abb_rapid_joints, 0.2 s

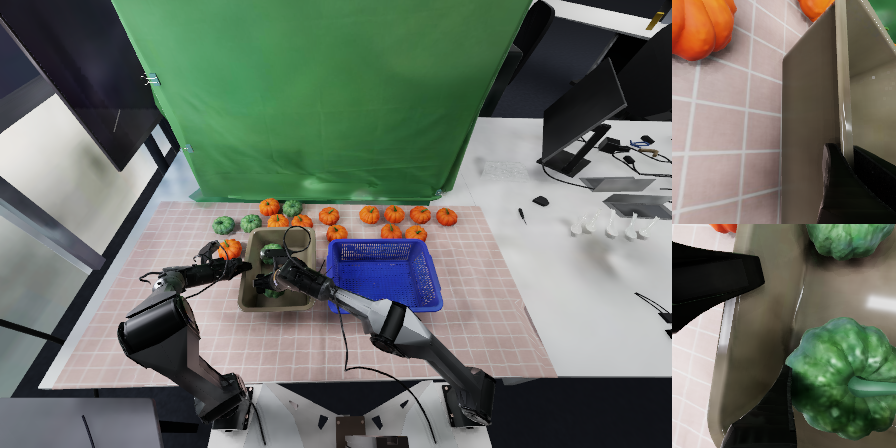R joints 61 142 -138 -5 62 52, 300 226 85, 28 38 -88, 25 -92 -31, 76. L joints 32 101 -52 -67 58 62, 361 325 89, 53 -58 -62, 3 -72 69, 11. Camera -68 57 852, 62 -3 -78, -1 -100 3
T_ROB_R: MoveAbsJ [61.3,141.7,-138.1,-5.5,61.9,51.7], vmax, fine, tool0;
T_ROB_R: g_MoveTo 76.2;
T_ROB_L: MoveAbsJ [32.4,100.9,-51.6,-67.1,58.3,62.0], vmax, fine, tool0;
T_ROB_L: g_MoveTo 10.8;

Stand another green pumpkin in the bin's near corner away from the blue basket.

T_ROB_R: MoveAbsJ [62.6,143.1,-140.3,-5.8,63.0,53.0], vmax, fine, tool0;
T_ROB_R: g_MoveTo 70.6;
T_ROB_L: g_MoveTo 5.4;
